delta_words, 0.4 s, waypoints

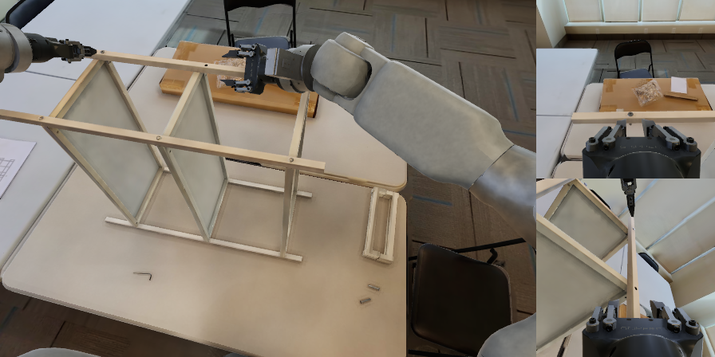R -95 445 568, -72 41 55, 13 -71 69, 46. L -392 424 604, 16 59 79, 98 1 -20, 25. Camera 1000, 0 84 54, 100 0 0

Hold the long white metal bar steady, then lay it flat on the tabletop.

R left 3 down 4 away 4 tipaway 0 close 1 L right 1 down 3 away 5 cw 1 close 1
